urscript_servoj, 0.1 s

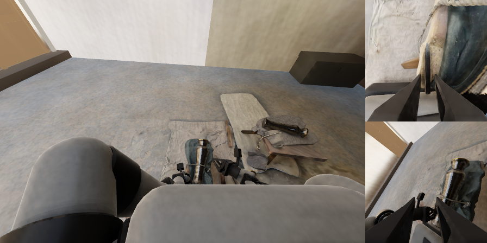R joints 43 23 8 -123 35 29 -34, 395 -125 500, 70 63 -34, 31 -69 -65, 40. L joints 9 -22 25 -41 -23 19 -6, 370 32 249, 29 -21 -93, 13 -96 25, 26. Torso joints 425. Base. Camera 64 60 1136, 70 0 -71, 0 -100 1
servoj([0.7481, 0.4098, 0.1459, -2.1475, 0.6054, 0.5000, -0.5918]) # right
rq_move(142) # right
servoj([0.1523, -0.3923, 0.4376, -0.7122, -0.4076, 0.3299, -0.1120]) # left
rq_move(182) # left
set_torso([0.425])
set_base([0.000, 0.000, 0.0000])

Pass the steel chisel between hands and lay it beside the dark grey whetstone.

rq_move(143) # right
servoj([0.1523, -0.3923, 0.4376, -0.7112, -0.4076, 0.3290, -0.1123]) # left
rq_move(200) # left
set_base([0.000, 0.000, -0.0004])
